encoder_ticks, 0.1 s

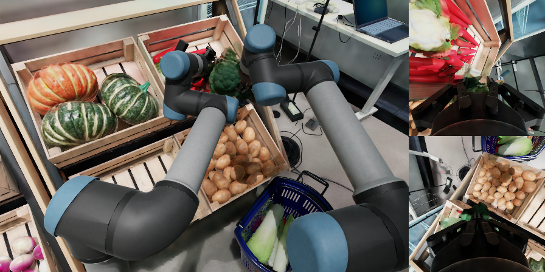R joints -164 -68 56 -108 -98 136, 690 55 930, 51 1 -86, -73 53 -43, 1. L joints -193 -76 81 -156 -95 -67, 763 195 964, 83 -28 -48, 32 -48 82, 49. Camera -70 142 1459, 69 6 -73, 8 -100 0
184,1269,2690,821,935,3598,1,-143,1185,2965,277,969,1290,49

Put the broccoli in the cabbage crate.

195,1248,2718,814,941,3600,0,-149,1160,2996,276,972,1283,49
